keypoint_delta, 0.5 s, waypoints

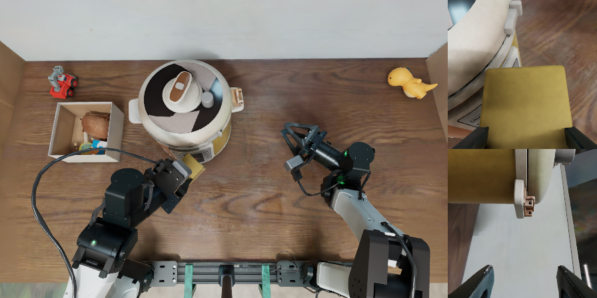R 166 644 238, -79 4 61, -2 -100 4, 46. L -110 623 112, 51 61 60, 72 8 -69, 46. Camera 858, -1 96 27, 100 1 0

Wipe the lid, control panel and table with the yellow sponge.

R499501500501504499501495500 L485520500511490485532501478
